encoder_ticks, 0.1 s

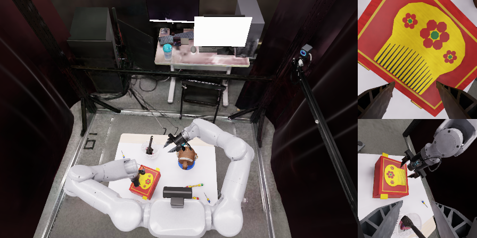R joints 15 -72 -42 -74 37 -52 28, 399 86 383, -31 76 -58, 37 65 66, 39. L joints -10 -25 59 -111 -49 40 -16, 268 300 143, 0 0 -100, -93 -36 0, 57. Camera -105 -16 1518, 54 3 -84, 4 -100 -1
2219,1234,1567,1203,2468,1451,2372,39,1934,1762,2714,789,1489,2501,1865,57

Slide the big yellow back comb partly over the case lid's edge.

2219,1234,1567,1203,2468,1451,2372,40,1941,1762,2719,799,1494,2491,1865,58
